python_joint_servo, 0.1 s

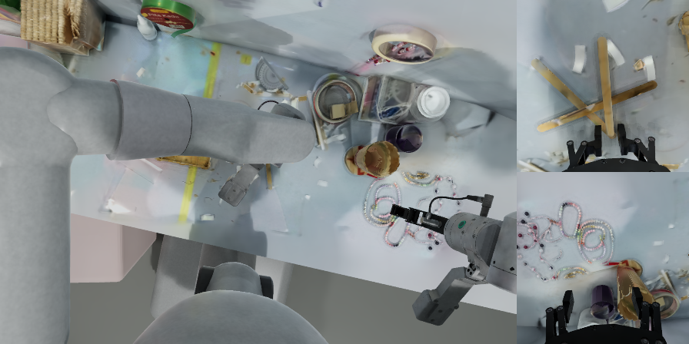R joints 141 83 -148 -133 -7 -39 79, 245 -285 195, -2 -1 -100, 7 100 -2, 70. L joints -84 8 121 -86 22 -25 -53, 334 -2 16, 1 0 -100, 35 94 0, 20. Camera 300 60 848, -5 -8 -100, 20 -98 6
right.servo_j([2.458, 1.454, -2.589, -2.315, -0.128, -0.679, 1.386])
right.gripper.move(0.070)
left.servo_j([-1.470, 0.135, 2.119, -1.506, 0.378, -0.432, -0.927])
left.gripper.move(0.020)

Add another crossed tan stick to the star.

right.gripper.move(0.071)
left.servo_j([-1.472, 0.136, 2.122, -1.506, 0.378, -0.433, -0.924])
left.gripper.move(0.021)
